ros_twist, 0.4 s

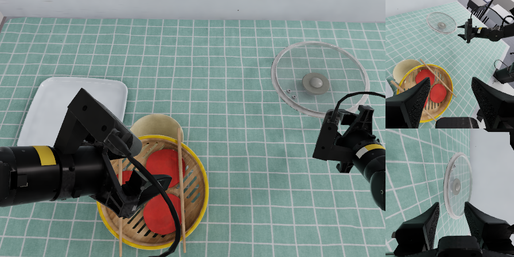R 426 -276 102, 84 6 -53, 54 -7 84, 46. L 245 100 290, 36 -65 -67, -70 -66 27, 75. Camera 86 29 683, 48 1 -88, 2 -100 0

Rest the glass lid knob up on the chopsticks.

right_twist: {linear: {x: 0.006, y: -0.022, z: 0.006}, angular: {x: -0.15, y: -0.05, z: 0.03}}
right_gripper: {position: 0.046}
left_twist: {linear: {x: 0.001, y: 0.000, z: -0.002}, angular: {x: 0.00, y: 0.02, z: 0.01}}
left_gripper: {position: 0.076}
